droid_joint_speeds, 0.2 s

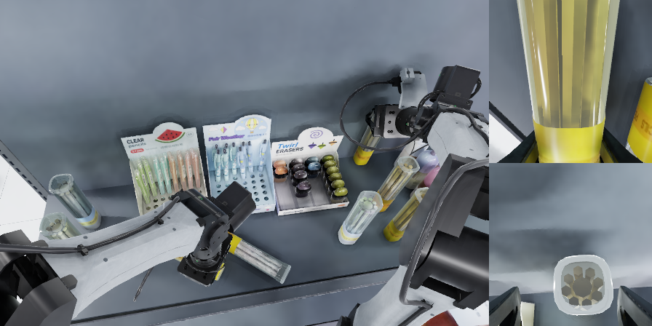R joints -34 100 76 -22 -27 -19, 430 -434 174, 76 2 -65, -4 -100 -9, 67. L joints -51 101 65 -53 -6 -107, 206 4 45, 8 6 -100, 83 -56 3, 35. Camera -25 -35 708, 58 -10 -81, -17 -99 0

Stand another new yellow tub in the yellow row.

[0.19, -0.42, 0.40, -1.28, 0.03, 0.56, 0.32, -0.51, -0.23, -0.02, 0.39, -0.70, 0.69, 1.00]
